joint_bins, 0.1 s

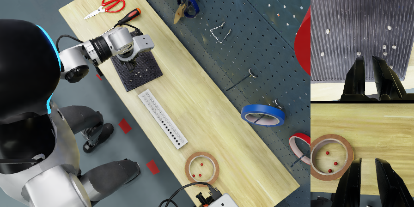R joints -6 -36 -20 9 16 36 33, 264 -324 102, 70 7 -71, 10 -99 -1, 17. L joints -49 11 5 30 22 83 -30, 280 171 35, 11 -4 -99, -9 -100 3, 11. Camera 144 -193 873, 15 23 -96, 85 -53 0

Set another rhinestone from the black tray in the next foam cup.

128 128 128 128 128 128 128 52 127 128 128 130 128 126 129 32
